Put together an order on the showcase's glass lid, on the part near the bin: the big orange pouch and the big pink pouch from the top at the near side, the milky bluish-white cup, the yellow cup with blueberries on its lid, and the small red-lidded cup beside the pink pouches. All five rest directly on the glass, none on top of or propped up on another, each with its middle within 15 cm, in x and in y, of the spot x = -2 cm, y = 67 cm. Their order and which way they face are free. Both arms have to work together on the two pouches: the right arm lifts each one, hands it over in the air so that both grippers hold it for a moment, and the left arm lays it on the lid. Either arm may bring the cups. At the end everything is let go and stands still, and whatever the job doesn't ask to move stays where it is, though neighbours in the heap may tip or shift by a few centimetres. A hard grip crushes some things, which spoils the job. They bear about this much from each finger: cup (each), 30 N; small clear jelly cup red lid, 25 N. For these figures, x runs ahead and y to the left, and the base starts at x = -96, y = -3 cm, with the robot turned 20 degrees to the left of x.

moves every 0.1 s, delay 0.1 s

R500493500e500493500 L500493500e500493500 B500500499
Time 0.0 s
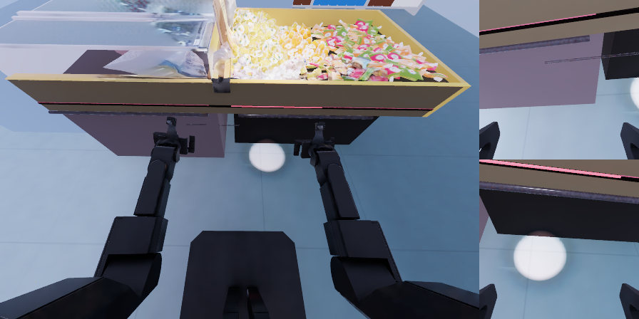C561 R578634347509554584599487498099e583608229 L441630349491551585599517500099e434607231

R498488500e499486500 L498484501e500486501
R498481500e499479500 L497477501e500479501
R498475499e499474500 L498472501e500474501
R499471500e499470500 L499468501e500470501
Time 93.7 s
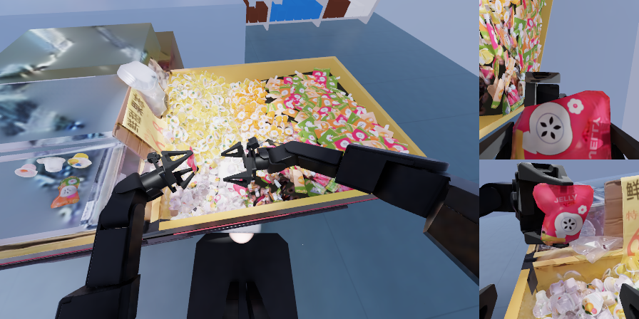C560 R492613306401501487487514598098e596573285 L460602307580511559501401517073e422603200

R544502503 L429489479497498527500
R529499501 L428486477498499529500
R521500502 L429486478498499528500
R512499502 L427491480497498528500
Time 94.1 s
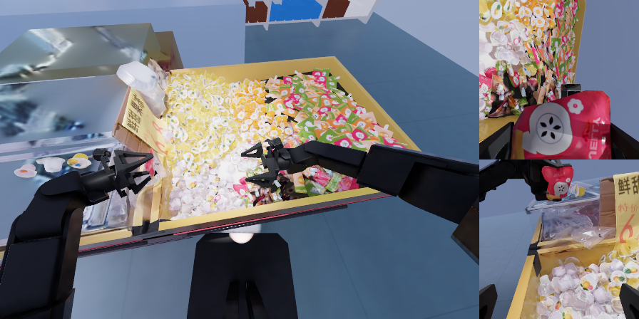C560 R504614306401501487487514598098e604570282 L432598300569540560536409520073e402590195

R507499502 L427494480496498527500
R505498502 L425498483495498529500
R505498502 L423501484495498531500
R505498502 L422503485495498529500e477462489
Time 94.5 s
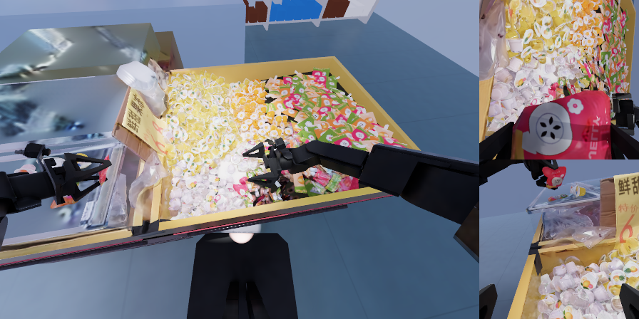C560 R504613307401501487487514598098e605569282 L400596293542569559573436523073e388573188

R505498501 L422505485494497528500
R504499501 L421506486495496527500
L422504486495497526500
L421505486495496526500
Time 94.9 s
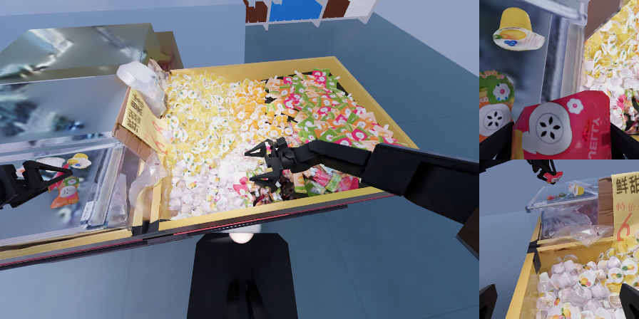C560 R506614307401502487488514598098e606569282 L375598290515581557590465526073e382562186

L421506486495496528500
L435510488494497521500
L448515489494498515500
L463523494494499509500e493496511
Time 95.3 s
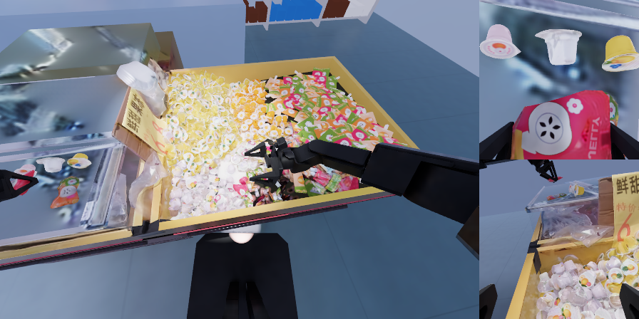C560 R505613307401502487488514598098e606569282 L349601287485582555596498530073e379556186

L477531495493499501500e494501514
L487530499495499498500
L490520501497499500500
L492513502
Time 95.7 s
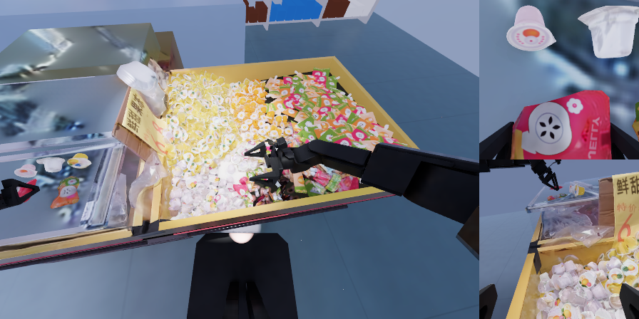C560 R505613307401502487488514598098e606569282 L344613285485586549595499531073e378557189

L495510502
L495505501
L496501501
L497498502
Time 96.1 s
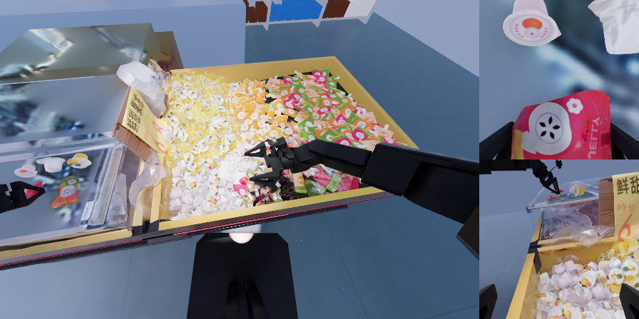C560 R505613307401502487487514598098e606569282 L343615285485586549595499531073e377557190

L497498502
L497498502
L497498502
L498498501
hold
